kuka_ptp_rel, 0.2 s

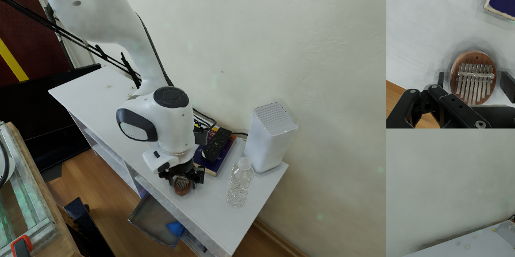R joints -25 46 -8 -125 36 171 80, 385 -312 11, 0 0 -100, 55 -83 0, 74. Camera 191 -573 577, 50 51 -70, 70 -72 -3

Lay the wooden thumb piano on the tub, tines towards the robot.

GRIP(33.8)
